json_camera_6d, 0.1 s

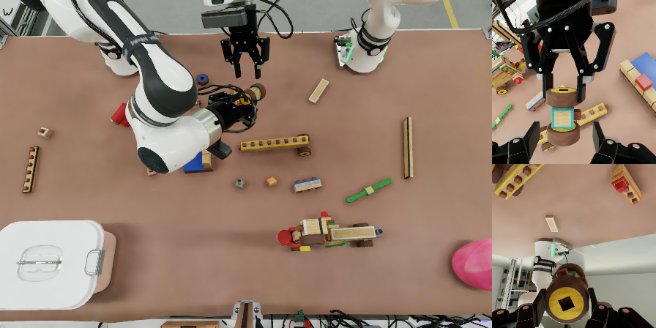R 2 -187 737, 53 -52 67, -82 -51 26, 52. L 6 -253 728, 11 83 55, -84 -22 50, 63. Camera 933, -2 -35 -94
{"right": {"position": [0.002, -0.187, 0.737], "rotation": [-0.204, 0.692, 0.693, -0.822, -0.505, 0.262], "gripper": 0.052}, "left": {"position": [0.006, -0.253, 0.728], "rotation": [-0.531, 0.515, -0.673, -0.840, -0.215, 0.498], "gripper": 0.063}}

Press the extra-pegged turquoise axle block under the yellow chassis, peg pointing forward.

{"right": {"position": [0.002, -0.187, 0.737], "rotation": [-0.204, 0.692, 0.693, -0.822, -0.505, 0.262], "gripper": 0.013}, "left": {"position": [0.008, -0.244, 0.735], "rotation": [-0.534, 0.516, -0.670, -0.837, -0.214, 0.503], "gripper": 0.075}}
